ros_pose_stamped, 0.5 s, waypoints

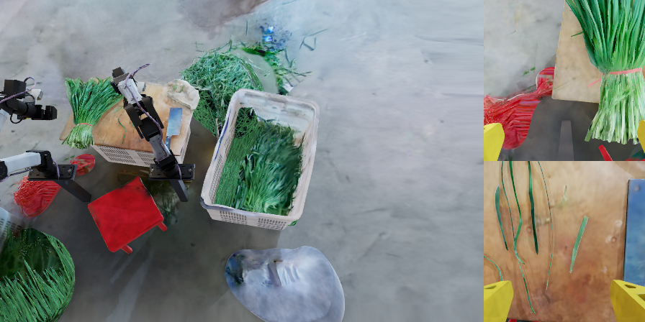R 276 -136 505, 24 1 -97, -3 -100 -1, 71. L 192 270 564, 41 -1 -91, -1 -100 0, 94. Camera -612 -613 1703, 45 0 -89, 0 -100 0
right_pose: {position: {x: 0.2759, y: -0.1356, z: 0.5054}, orientation: {x: -0.992, y: 0.017, z: -0.121, w: 0.005}}
right_gripper: {position: 0.0705}
left_pose: {position: {x: 0.1918, y: 0.2700, z: 0.5644}, orientation: {x: 0.978, y: -0.002, z: 0.209, w: 0.003}}
left_gripper: {position: 0.0940}

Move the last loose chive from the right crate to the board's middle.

right_pose: {position: {x: 0.2535, y: -0.1883, z: 0.5351}, orientation: {x: -0.993, y: -0.005, z: -0.121, w: 0.000}}
right_gripper: {position: 0.0941}
left_pose: {position: {x: 0.1919, y: 0.2700, z: 0.5646}, orientation: {x: 0.978, y: -0.002, z: 0.209, w: 0.003}}
